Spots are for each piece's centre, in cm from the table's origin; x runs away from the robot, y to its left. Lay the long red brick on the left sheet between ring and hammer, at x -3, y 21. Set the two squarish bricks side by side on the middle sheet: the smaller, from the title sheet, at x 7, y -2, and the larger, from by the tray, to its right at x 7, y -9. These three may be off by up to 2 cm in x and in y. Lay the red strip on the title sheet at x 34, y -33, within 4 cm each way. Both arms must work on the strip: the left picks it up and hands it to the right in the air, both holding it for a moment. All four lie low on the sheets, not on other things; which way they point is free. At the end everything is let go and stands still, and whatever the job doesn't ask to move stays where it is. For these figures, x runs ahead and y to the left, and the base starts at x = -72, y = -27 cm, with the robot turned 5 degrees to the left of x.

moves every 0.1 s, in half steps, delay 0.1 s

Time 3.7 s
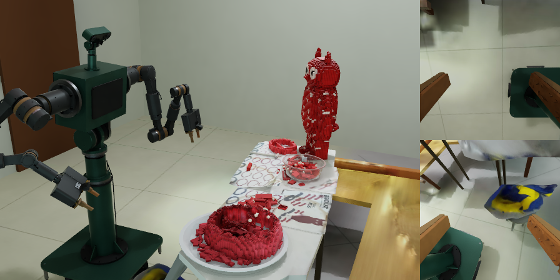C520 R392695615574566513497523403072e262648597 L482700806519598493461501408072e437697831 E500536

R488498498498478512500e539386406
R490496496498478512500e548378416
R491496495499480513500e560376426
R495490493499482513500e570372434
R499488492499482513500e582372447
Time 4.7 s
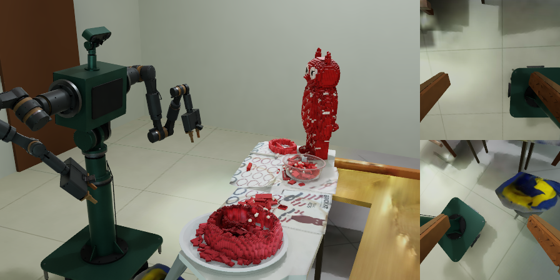C520 R394686614552579534524525406072e300583567 L482700806519598493461501408072e437697831 E500536

R533482502495492509500e622396528
R540480507494492507500e625404542
R541482511494492507500e630410555
R550484516495494504500e632416569
R551486520493494503500e624432576
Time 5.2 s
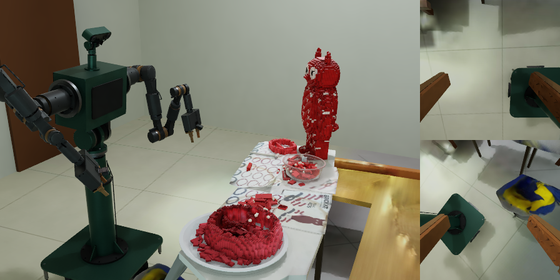C520 R405680617545583534529523407072e332557577 L482700806519598493461501408072e437697831 E500536

R554488527492494501500e614446583
R557490533492492501500e612454594
R556492537493492499500e604466600
R557496544492492497500e598474607
R554500551492492497500e591484610
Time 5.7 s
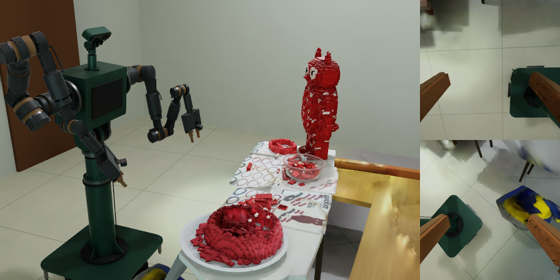C520 R421676626543585532535517408072e362543601 L482700806519598493461501408072e437697831 E500536

R551500557493490494500e580494610
R550502559495490493500e571500609
R546506563495490493500e562508609
R542508565494490492500e553514608
R538508566494490492500e543518605
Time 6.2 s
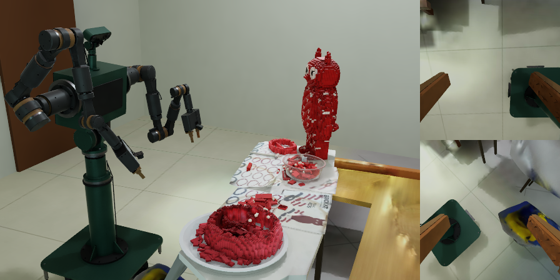C520 R434676643545583531543510410072e381542631 L482700806519598493461501408072e437697831 E500536

R533510569497490493500e536522604
R528512568499488492500e531526596
R523514566497488493500e523528592
R518514564498488494500e516528586
R514512561500490494500e512528575
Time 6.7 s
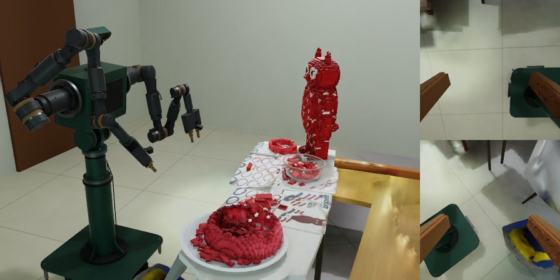C520 R442678662548581534553504415072e389548657 L482700806519598493461501408072e437697831 E500536

R510512556500492494500e508528568
R507512553500490494500e505526560
R506510547500490494500e502526553
R505510539500494496500e501522545
R503508533501494497500e501518534
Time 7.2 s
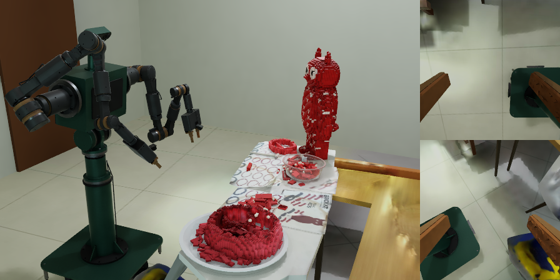C520 R443681676550578538560501420072e390554674 L482700806519598493461501408072e437697831 E500536

R502506527501494497500e500516526
R502504516e501512519
R503502507e502508510
R505500502e503504501
R504500500
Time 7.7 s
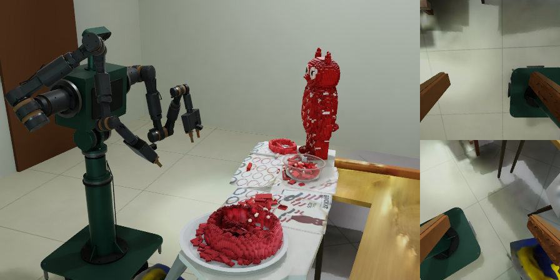C520 R443683682549578539562500422072e390557681 L482700806519598493461501408072e437697831 E500536

R504498498
R504498498
R504500498
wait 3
L501500497e499500498
L501502491498496501500e500500496
L501502482497492503500e503500492
L502502473495490504500e505498485
L501504465493488505500e503498481
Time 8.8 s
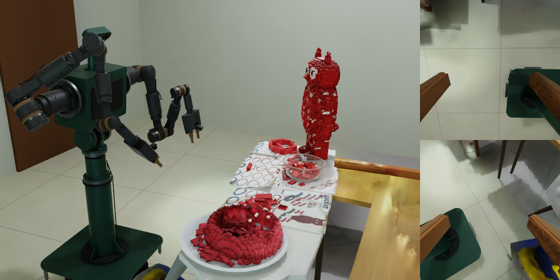C520 R443683682549577540562501422072e390557681 L482701804517598492465499406072e437697830 E500536

L500504459492486506500e503498477
L501504450492482508500e506496474
L501504444491480510500e509496470
L498502438489480511500e508494466
L497502434489476511500e507494465
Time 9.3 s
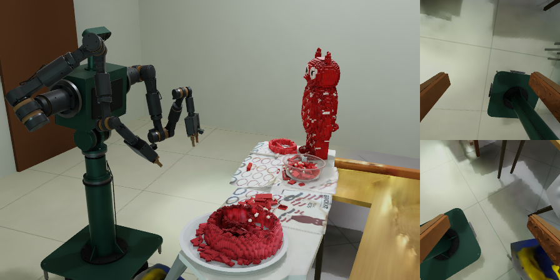C520 R443683682549577540562500422072e390557681 L482702791512598487482489402072e439696823 E500536

L494500429491474510500e508492462
L493498425492474512500e509490459
L491496421491474515500e509488458
L488494418491472515500e509488458
L485494417492472516500e508486456
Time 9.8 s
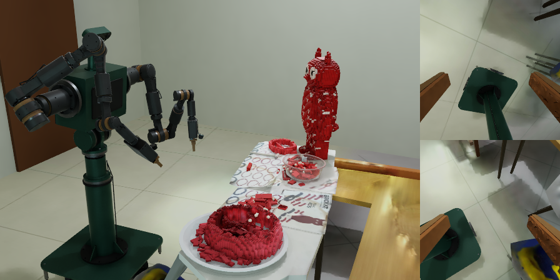C520 R443683682549577540562501422072e390557681 L480702770505598480510480403072e441694813 E500536

L482492419494472518500e508484456
L479488418493472516500e508484456
L477488419495472515500e506482456
L476486421498472516500e508480456
L473484423499472518500e508478456
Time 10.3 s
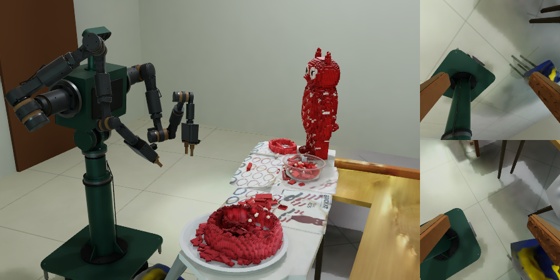C520 R443683682549577540562500422072e390557681 L475700748496597475541479411072e443690801 E500536

L471484425499472518500e504480457
L471482430500474515500e503480460
L469482435502476514500e504480462
L470482439502476514500e503480464
L470482443501478513500e502480467
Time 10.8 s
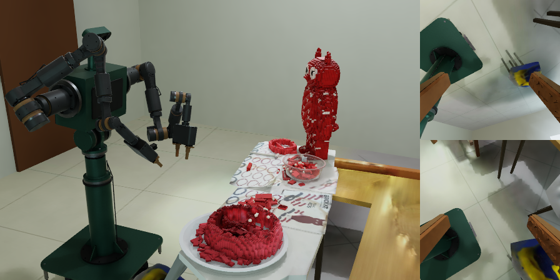C520 R443683682549577540562500422072e390557681 L467695729488595473566487426072e444684790 E500536

L471484449503480512500e501482471
L473486455503480512500e502482473
L475486460502482510500e501484476
L477488466503486507500e500484478
L482488471502488506500e501486480
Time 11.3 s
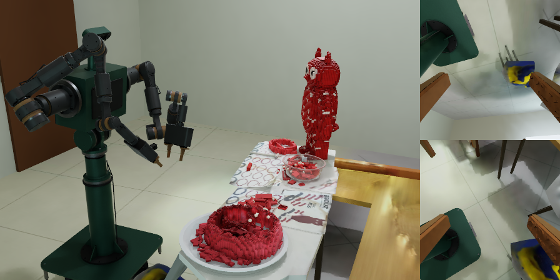C520 R443683682549577540562500422072e390557681 L459692716483594472580497440072e444680783 E500536

L486490477502490506500e500488485
L489494485502494504500e500492489
L494496492e500496494
Le501498497
hold
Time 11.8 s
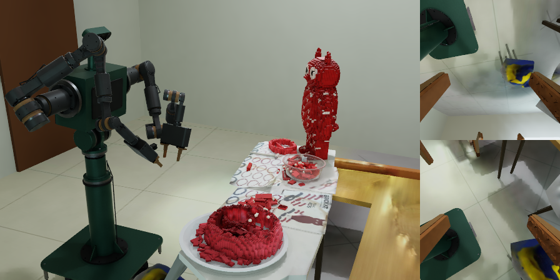C520 R443683682549577540562500422072e390557681 L456690712481594472583500445072e444678780 E500536

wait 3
B505500503
B510499506
B515499508
B518499508
B520499508
B520499508
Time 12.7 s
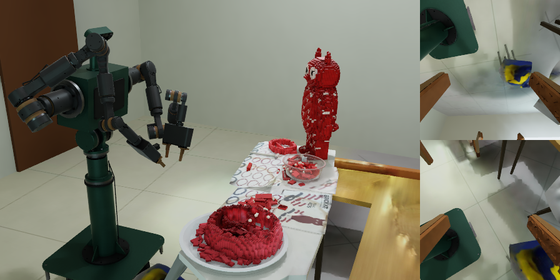C520 R447683682549577540563500422072e393557680 L460690712482594472584500446072e447677779 E500536

B520499509
B520499509
B519499509
B519499509
B519499508
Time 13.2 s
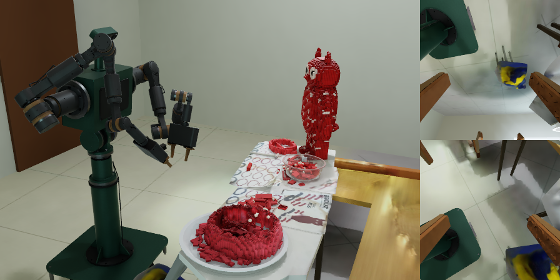C520 R454683681548577541565500424072e400557678 L466690711482594471585500447072e452677779 E500536

B519499508
B519499509
B520499509
B520499509
B520499509
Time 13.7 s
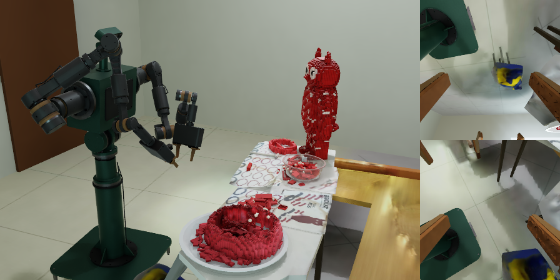C520 R461683681547577542566500425072e407557676 L472690711483594471586500449072e457677778 E500536

B520499509
B519499509
B519499508
B519499508
B519499509
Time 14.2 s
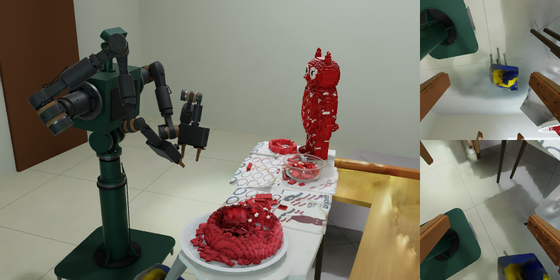C520 R468683680546577543568500427072e414557675 L478690711483594470587500451072e462677778 E500536

B520500509
B520500509
B520500509
B520500509
B519500509
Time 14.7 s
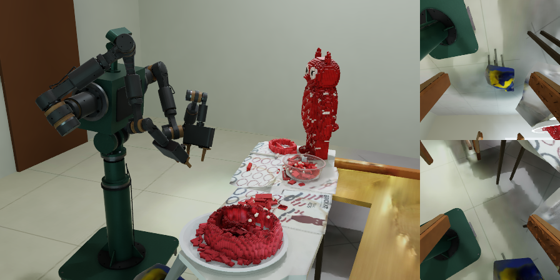C520 R475683680545577544569500428072e421557673 L485690710484594470588500453072e466677777 E500536

B519500508
B519500508
B519500509
B520501509
B520501509
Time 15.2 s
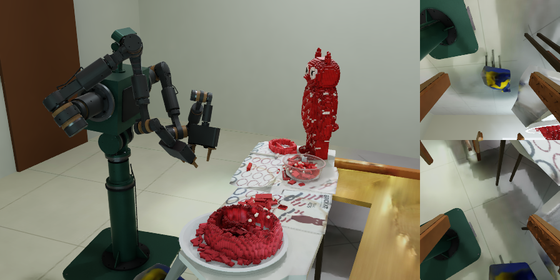C520 R482683680544577545571500430072e428557672 L491690710485594470589500455072e471677777 E500536

B520501509
B520500509
B520500509
B519500509
B519500508
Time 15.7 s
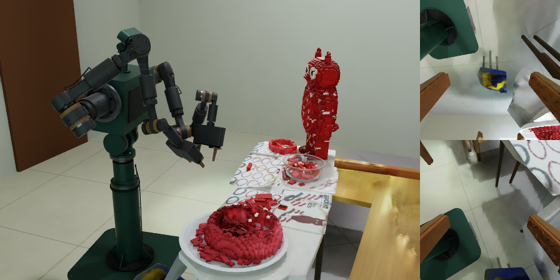C520 R489683680543577546572500431072e436557671 L497690711485594469590500457072e476677777 E500536

B519500508
B520500509
B520500509
B520501509
B520501509
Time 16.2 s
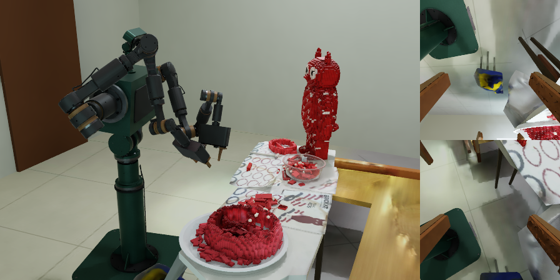C520 R496683680542577547574500433072e443557670 L504690711486594469591500459072e481677777 E500536

B520501509
B519500509
B519500509
B519500509
B520500509
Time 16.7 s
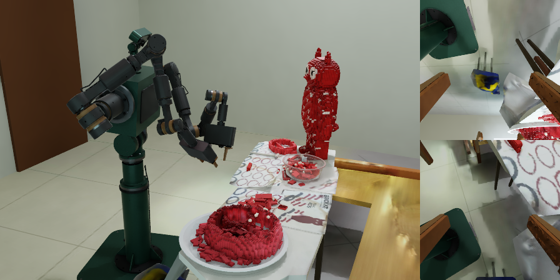C520 R503683681541577548575500434072e450557669 L510690712487594469592500461072e486677777 E500536

B520500509
B520500508
B520500508
B520500509
B520501509
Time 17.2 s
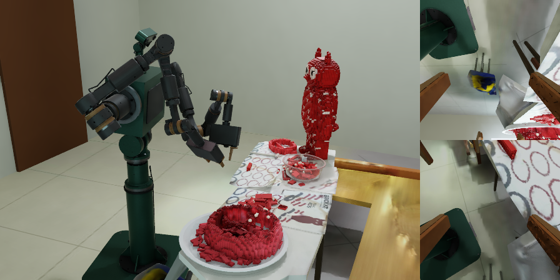C520 R509683681540577549577500436072e457557669 L516690712487594469593500462072e491677777 E500536

B520501509
B519501509
B519500509
B519500509
B520500508
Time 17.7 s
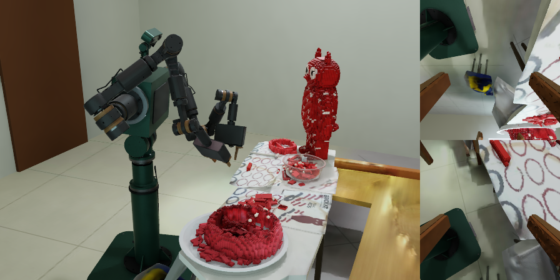C520 R516683682539577550578500437072e464557669 L522690713488594468593500465072e496677777 E500536

B520500508
B520500509
B520500509
B520500509
B519500509
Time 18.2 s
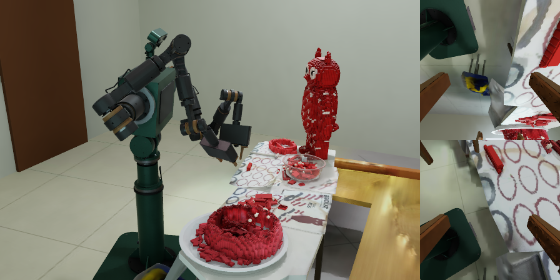C520 R523683683538577550579500439072e472557668 L529690714489594468594500466072e501677777 E500536

B519500508
B519500509
B520500509
B520500509
B520500509
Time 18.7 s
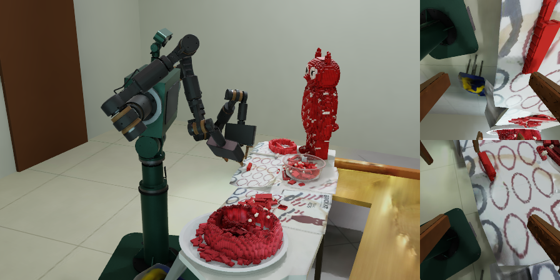C520 R529683684537577551580500441072e478557668 L534690715489594468595500468072e505677778 E500536

B520500509
B520500509
B520500509
B520500508
B520500508
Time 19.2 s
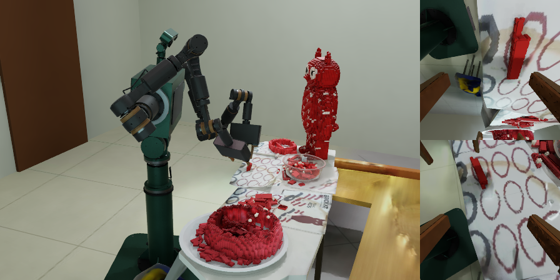C520 R537683685536577552582500443072e486557668 L541690717490594468596500471072e510677779 E500536

B519500509
B519501509
B519501509
B520500509
B520500508
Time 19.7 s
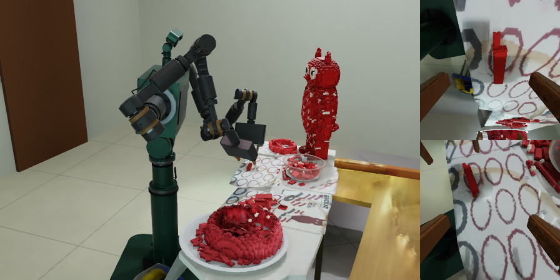C520 R544683686535577553583500444072e493557668 L547690718491594467596500473072e515677779 E500536

B515500506
B510500504
B505500502
hold
hold
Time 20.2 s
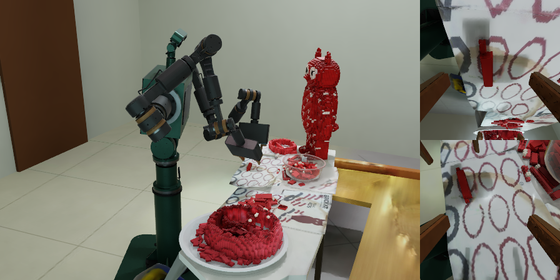C520 R548683687534577553584500445072e497557668 L551690719491594467596500474072e518677780 E500536

hold
hold
L496510500500498502464
L494522498502496502464
L496526496502496500473
L496524496500496500485
